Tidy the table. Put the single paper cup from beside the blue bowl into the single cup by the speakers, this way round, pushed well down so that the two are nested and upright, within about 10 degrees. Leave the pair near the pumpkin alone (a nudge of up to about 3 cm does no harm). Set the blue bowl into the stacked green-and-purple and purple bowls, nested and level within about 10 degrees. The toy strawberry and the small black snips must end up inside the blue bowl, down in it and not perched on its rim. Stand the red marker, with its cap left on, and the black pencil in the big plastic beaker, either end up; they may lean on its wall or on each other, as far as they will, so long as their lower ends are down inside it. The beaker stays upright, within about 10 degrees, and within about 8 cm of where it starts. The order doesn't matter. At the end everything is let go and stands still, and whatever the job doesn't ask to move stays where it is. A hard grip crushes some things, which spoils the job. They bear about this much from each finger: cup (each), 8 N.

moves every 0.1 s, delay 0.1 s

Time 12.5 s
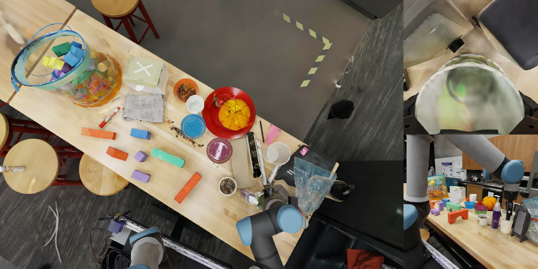C583 R568746212500600500496500400074

hold
hold
hold
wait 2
R500500500500500501510
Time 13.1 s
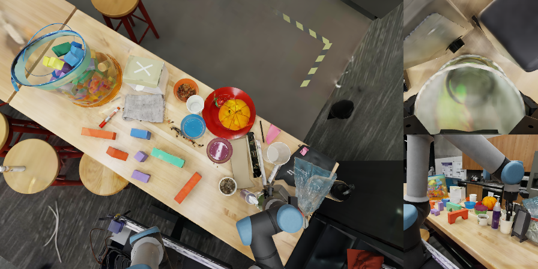C583 R568747212500600500496500400074

R500500500500500500510
R500500500500500500509
R501499500
R501491500
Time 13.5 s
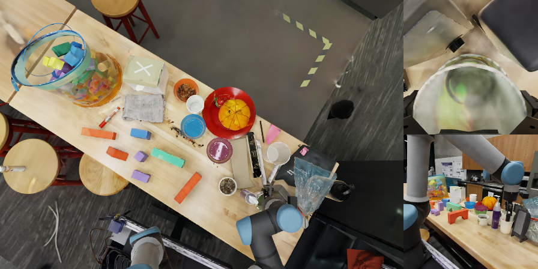C583 R567747213500600500496500400084

R501485500
R500470500
R501459500
R501451507499492501500
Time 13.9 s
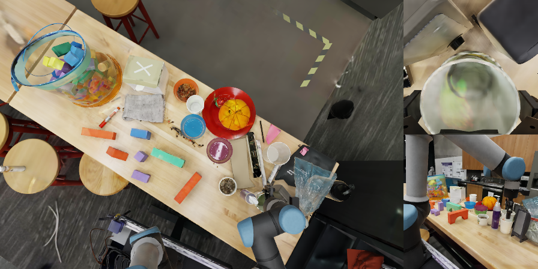C583 R567741212499600500496500400084

R502452514498484503500
R502456524497478504460
R503461528497478503460
R502464531497477503460
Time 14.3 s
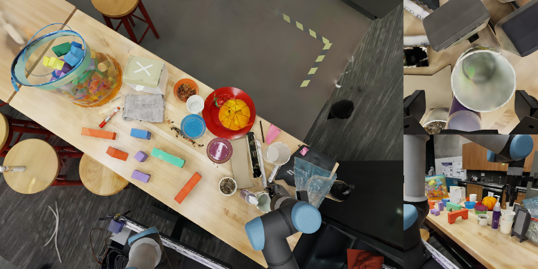C583 R568725218496600497515497401074

R502465531497477504460
R502465531497477504468
R503465532497478504479
R502478520498486502494
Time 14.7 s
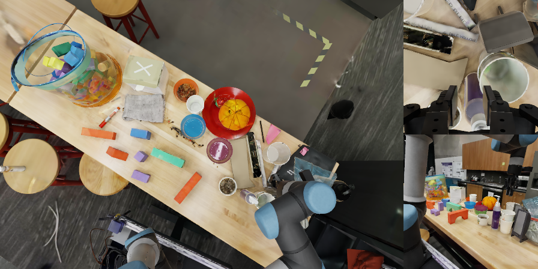C583 R568712229493599492542495409022

R501491509499494501500
hold
hold
hold
